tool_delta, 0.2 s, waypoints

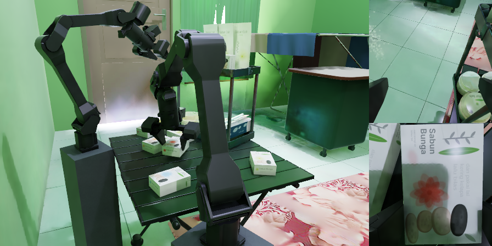R -37 336 785, 9 97 24, 93 0 -36, 59. L -95 76 1095, 58 60 55, 69 -1 -72, 85. Camera 373, 0 31 95, 100 0 0

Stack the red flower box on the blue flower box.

R502502461499500503494 L500500500500500500500
